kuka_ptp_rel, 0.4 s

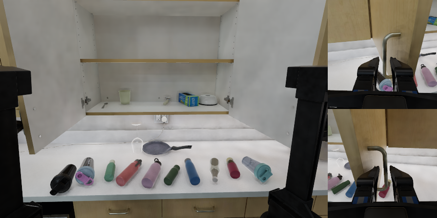R joints -75 -4 37 -88 -88 58, 286 -530 428, 98 19 0, 19 -98 -2, 20. L joints 66 -10 44 85 -85 -54, 310 458 428, 95 -30 0, -30 -95 -1, 22. Camera -286 13 627, 96 -7 -25, -7 -100 0

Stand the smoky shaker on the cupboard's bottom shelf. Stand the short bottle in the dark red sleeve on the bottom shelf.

R: PTP_REL {A1 -6.30, A2 0.08, A3 -0.07, A4 -3.47, A5 -5.22, A6 0.05}
R: GRIP(21.8)
L: PTP_REL {A1 12.32, A2 0.95, A3 0.71, A4 7.63, A5 -9.81, A6 3.28}
L: GRIP(22.1)
